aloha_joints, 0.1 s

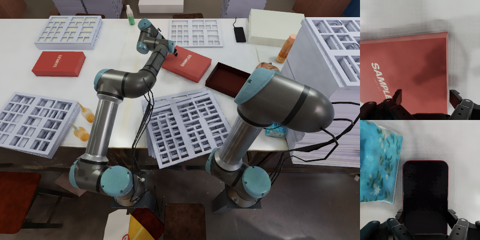R joints 57 -78 126 -138 -90 -36, 448 -412 17, -1 1 -100, -5 100 1, 79. L joints 78 -23 34 -118 -118 18, 922 90 54, 16 -51 -85, 60 73 -33, 87. Camera -171 19 984, 51 1 -86, 1 -100 -1
[1.362, -0.396, 0.591, -2.063, -2.056, 0.319, 0.99, 0.999, -1.361, 2.202, -2.406, -1.569, -0.626, 0.90]

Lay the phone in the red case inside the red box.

[1.362, -0.396, 0.591, -2.063, -2.056, 0.319, 1.00, 1.000, -1.412, 2.177, -2.333, -1.569, -0.627, 0.45]
